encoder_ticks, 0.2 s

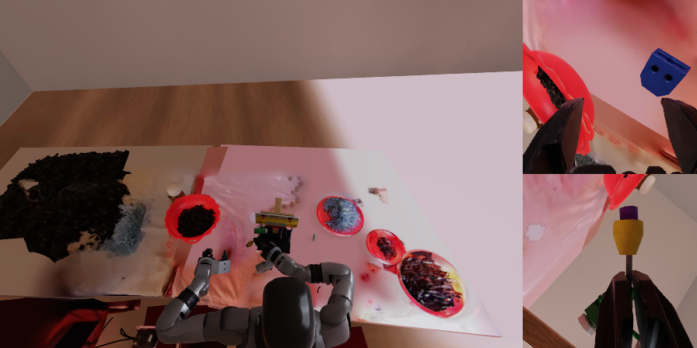R joints -68 -31 84 -16 -64 36 27, 314 97 164, 67 69 -26, -28 57 77, 4. L joints 11 81 -3 -29 19 30 -38, 261 290 85, 60 13 -79, -80 6 -60, 57. Camera -116 58 1077, 65 3 -76, 6 -100 1
1280,1699,2999,1868,1324,2454,2354,4,2174,2969,2014,1721,2269,2389,1615,57

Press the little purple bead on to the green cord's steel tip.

1226,1708,3043,1905,1246,2433,2450,0,2044,3012,1932,1866,2215,2212,1497,58
